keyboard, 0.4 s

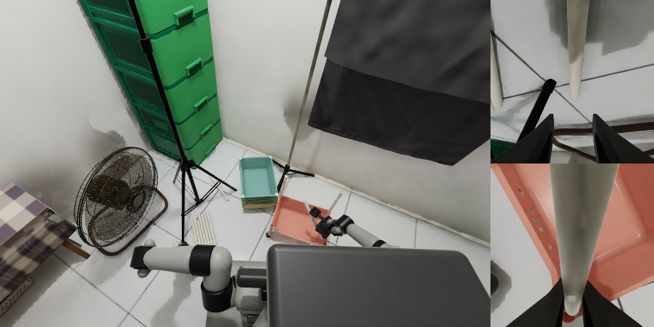R 385 1121 448, -20 95 24, 76 0 65, 15. L -362 1259 382, -31 87 39, -78 -1 -62, 33. Camera 1346, 0 78 62, 100 0 0

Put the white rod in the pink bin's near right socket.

R> d8 f9 s18 x15 L> a14 f35 w14
